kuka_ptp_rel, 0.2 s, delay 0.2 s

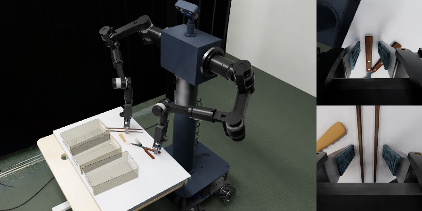R joints -26 63 -90 62 80 108, 389 -173 14, 6 -5 -100, -67 -74 0, 54. L joints 25 62 -95 114 -73 -7, 363 109 22, 6 -12 -99, 89 46 0, 36. Torso joints 189. Base. Camera 1209 1198 1280, -51 -65 -56, -79 62 0

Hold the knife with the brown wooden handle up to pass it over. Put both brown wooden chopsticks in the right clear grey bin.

R: PTP_REL {A1 0.04, A2 0.00, A3 0.03, A4 0.00, A5 -0.01, A6 -0.07}
R: GRIP(56.5)
L: GRIP(37.0)
